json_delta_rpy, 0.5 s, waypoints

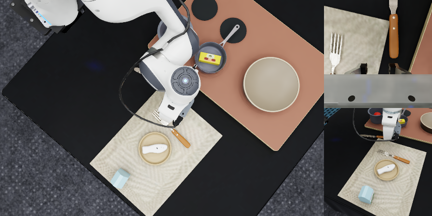R 594 18 65, 0 0 -100, -17 99 0, 38. Camera 625 -98 880, -6 6 -100, 77 64 -1

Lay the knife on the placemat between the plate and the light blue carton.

{"arm": {"position": {"x": -38.2, "y": 28.7, "z": -4.6}, "rotation": {"roll": 0.0, "pitch": 0.1, "yaw": 4.4}, "grip": 0.49}}
